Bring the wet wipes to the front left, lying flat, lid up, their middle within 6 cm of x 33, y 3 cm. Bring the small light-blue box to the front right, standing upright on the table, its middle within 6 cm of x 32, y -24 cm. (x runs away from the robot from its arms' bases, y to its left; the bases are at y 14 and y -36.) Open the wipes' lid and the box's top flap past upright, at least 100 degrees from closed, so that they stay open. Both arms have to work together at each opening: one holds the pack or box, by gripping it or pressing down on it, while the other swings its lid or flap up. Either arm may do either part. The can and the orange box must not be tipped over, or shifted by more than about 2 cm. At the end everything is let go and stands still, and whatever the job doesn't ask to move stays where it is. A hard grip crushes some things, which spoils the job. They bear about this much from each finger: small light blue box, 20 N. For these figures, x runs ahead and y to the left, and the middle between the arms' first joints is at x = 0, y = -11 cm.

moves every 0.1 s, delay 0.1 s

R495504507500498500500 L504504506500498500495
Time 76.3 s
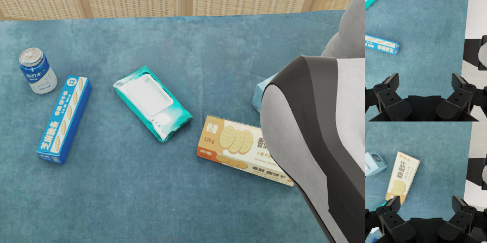C562 R546639311499600502506502400085e553554193 L422637300501600500506500400085e429554183

R491508514500496501500 L509509512500497499495
R483516527499494502490 L517517522501494498487
R480520535498493502490 L520520527501492498490
R473525546498491503483 L526526535501490498478
R468528552499489503490 L531530541501489497485
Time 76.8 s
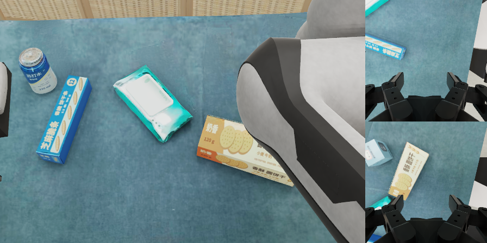C562 R537647324496600500518501402073e552549210 L430646310504600502518501402067e429550195

R466530554499488503482 L533533545501488496472
R467530553498488503490 L532531544501488496481
R467528553498488504482 L530529543501488497469
R468528555498488504491 L532530543501488497476
R467529554498488503482 L532532543501488497469
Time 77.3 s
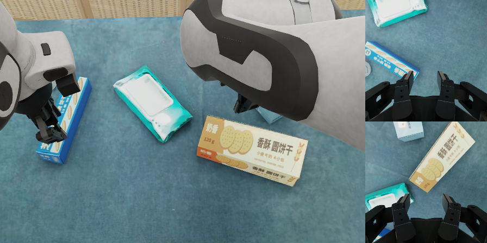C562 R519663351491599496540500408046e547550247 L446662333509599505540501408031e430547224

R467529553498488503490 L531531543502488497478
R467529553498488504485 L531531543501488497478
R468529553498488504494 L531531543501488497487
R470534550498489503495 L528538539501489497494
R470540545498490502500 L525544534502490497500
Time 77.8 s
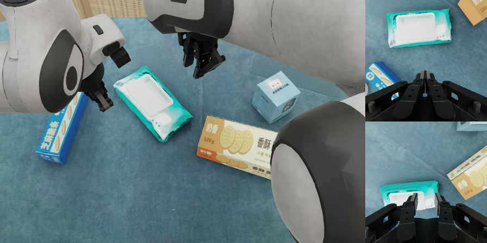C562 R501680378486599491559501420030e539565276 L462679354513599510559500419001e432554251

R481545526499495501500 L515545520501495499500
R490544510 L507540511
R498532499 L502528504
R497524499 L502522503
R498511501 L501511502
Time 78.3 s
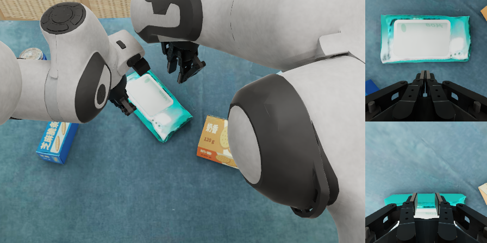C562 R495699384486598489563500422030e535579290 L466698359514598511562500422001e433563267

R500504501 L500503502
L499498502
hold
hold
hold
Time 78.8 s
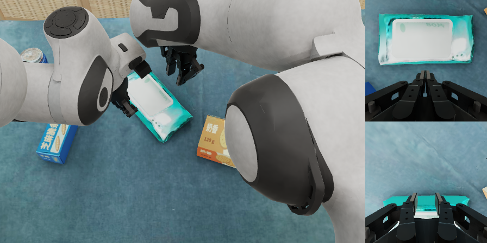C562 R495700384486598489563500422030e535580291 L466699360514598512563500422001e434565269

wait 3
R499507497499499500500 L501508497500499500499
R499515494499497500500 L501515494500498499499
R498520496 L502519496
R497519499 L503517501
R497513500 L503512503
R498509500 L502510503
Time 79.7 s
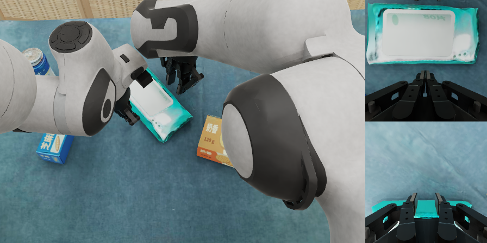C562 R494708381486598487565499424030e535583292 L467707359514598511564500423001e435567272

R499507501 L500507501
R499506501 L501505501
R499505501 L501503501
R499504501 L500503501
R499504501 L499503501
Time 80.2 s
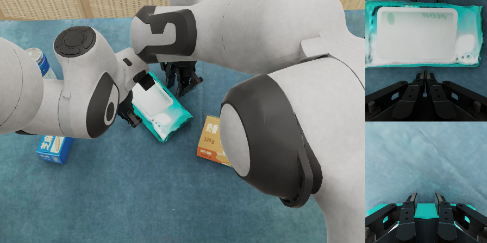C562 R494710381486598487565499424030e534584293 L467709359514598512564500423001e435569274

R498504501 L500504501
R498504502 L501504501
R498505502 L501505501
R499505501 L501505501
R499505501 L501505501
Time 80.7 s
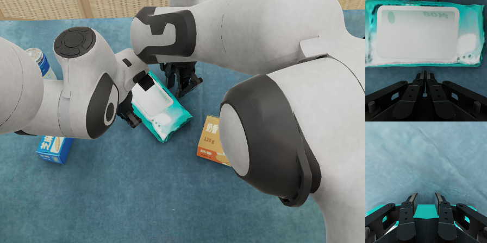C562 R494711381486598487565499424030e534584293 L467710359514598512564500423001e435569274

R499505501 L501505501
R499505501 L501505501
R499505501 L501505501
R499505501 L501505501
R499505501 L501505501
R499505501 L501505501
R498503500 L501503501
R497500500 L502501502
R495500498 L505501504
R492500496500501501500 L507501505501500499499
R491500494498501502500 L507500506502500498499
R488500491497500504500 L510499508503500496499
R487499491497500504500 L511498509503500496499
R486498490497500503500 L513497510503500497499
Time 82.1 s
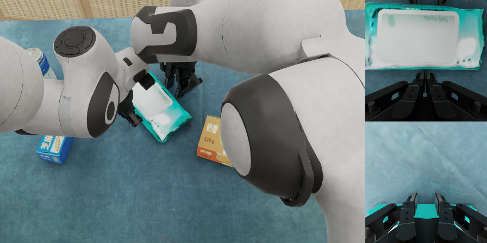C562 R494710381484598487565500424030e535584293 L468709360516598512564499423001e435569274

R486493490497500502500 L513492510503499498499
R486488490497500502500 L512487510503499498499
R485480490497500502500 L512479509503500498499
R484476488497500502500 L511475508503500498499
R484473488497500502500 L511471507503500498499
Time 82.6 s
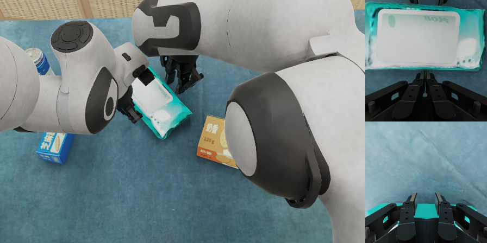C562 R494704382484598487564500423030e536581292 L468704361516598513564500423001e434567272

R485472488497499502500 L512469506502500498499
R485482488497499502500 L512479506502500498499
R485494488498500502500 L512490507502500498499
R485503489498500502500 L512499507503500497499
R485501490498500502500 L511498508503500497499
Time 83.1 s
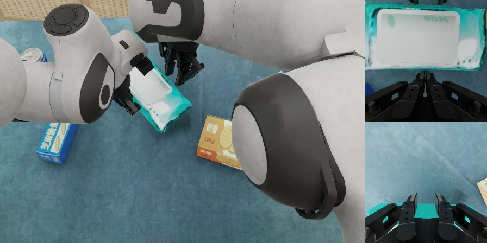C562 R494698381484598487564500423030e536578289 L468698360516598512564499423001e434563267

R484498491497500502500 L511494509503500498499
R485499490497500502500 L512494509503500498499
R485499490497500502500 L512494508502499498499
R485499490498499502500 L512494508503499498499
R485499490498499502500 L512494508503500498499
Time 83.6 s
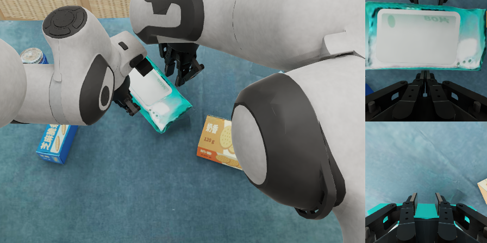C562 R494697381484598487564500423030e536577288 L468698360516598512564499423001e433563268

R483499485498502502500 L509494505503502498499
R482499479498505502500 L506494501502505499499
R478499470498508502500 L501494494502508499499
R476499466499510502500 L499494490502510498499
R473499459499513501500 L496494485502513498499
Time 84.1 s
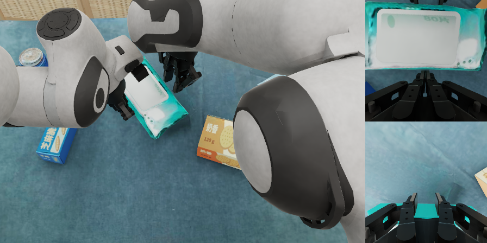C562 R492697374483598488556500417030e536573284 L464698356517598510555499417001e431562265

R472499454500515501500 L494494481502515498499
R471499452500516501500 L494494478501516499499
R471499453500516501500 L495493478501516499499
R470499455500516500500 L497494479501516499499
R470499456500516500500 L497494478501516499499
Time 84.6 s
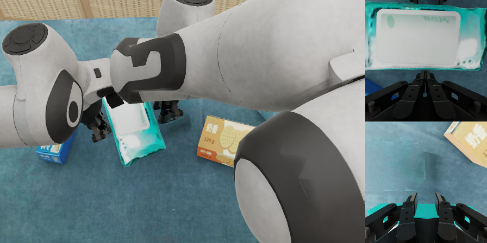C562 R486697353482598494529499404030e534563272 L454697343517598505529499404001e427557259

R469499456501516501500 L498495477501516498499
R469498457501517502500 L499495476501517498499
R469498458501517502500 L500495476501517498499
R468498459501516502500 L500495474500516498499
R468498460501516502500 L500495474500516498499
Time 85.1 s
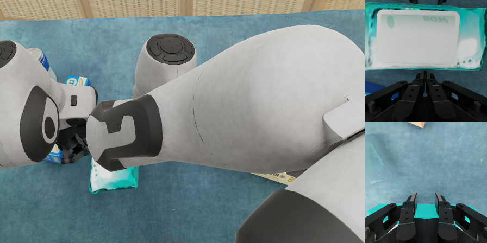C562 R478698331482598499500499400030e531556260 L445697331518598500499500400001e425553251

R467497461501517502500 L500496473499516498499
R467497462502517502500 L501497472499516498499
R467496463502516502500 L501497472499517498499
R467499465502516502500 L502501470499517498499
R467501466502516501500 L502504470498516498499
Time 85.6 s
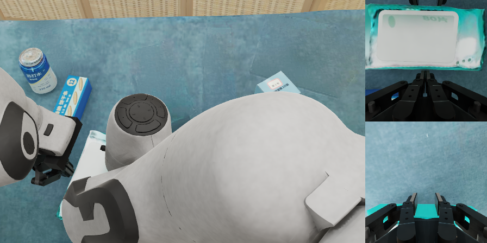C562 R469699309483598504469498405030e528554252 L438697319517598495469501405001e425551245

R473510479503512501500 L506515478498512498499
R478517492503508502500 L509522485498508499499
R484518505502503503500 L513523494499504499499
R485513508502501503500 L512519495
R487505507502500502500 L508514496499500500499
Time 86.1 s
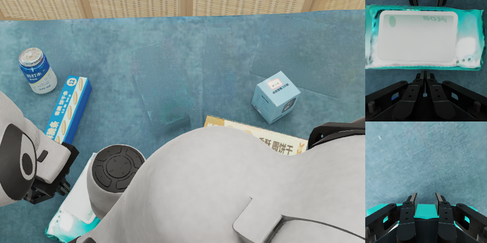C562 R466708300485599506458499409030e522556252 L436705314517598493457501410001e423553249

R491504505501500500500 L506514497499500501499
R493502503 L504512497500500502499
R495501503501500499500 L501508499500501502499
R495499503 L502502499
R495499502 L502500499
